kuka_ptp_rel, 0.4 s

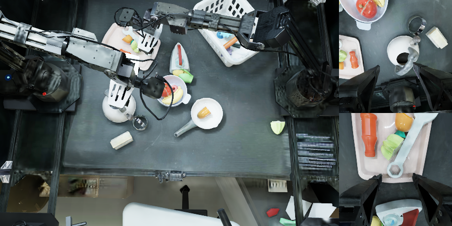R joints -17 47 -39 -1 68 4, 165 112 58, 8 22 -97, 94 -33 0, 54. L joints -12 -4 16 2 79 1, -56 161 176, 4 1 -100, -97 26 -4, 62. Camera -287 26 870, 22 0 -97, 2 -100 0

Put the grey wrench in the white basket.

R: PTP_REL {A1 -0.16, A2 2.72, A3 0.07, A4 -0.16, A5 -2.60, A6 0.07}
R: GRIP(54.5)
L: GRIP(61.7)
